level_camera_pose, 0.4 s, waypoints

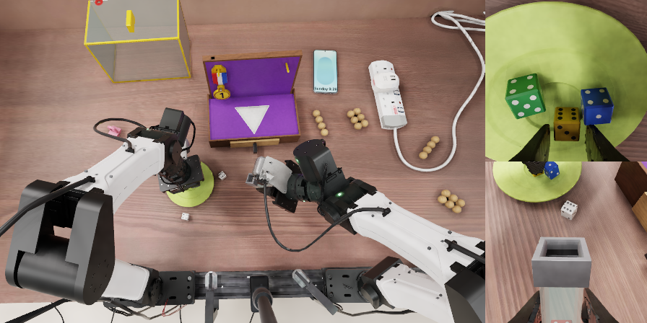R 45 709 165, -66 72 22, 33 1 94, 22. L -135 757 179, 15 99 -7, 96 -13 26, 24. Camera 785, -1 95 30, 100 1 0
R511677291434572522533501594022 L466689295515599493596487526024

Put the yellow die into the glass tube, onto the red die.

R511677291434572522533501594011 L466689295515599493596487526023
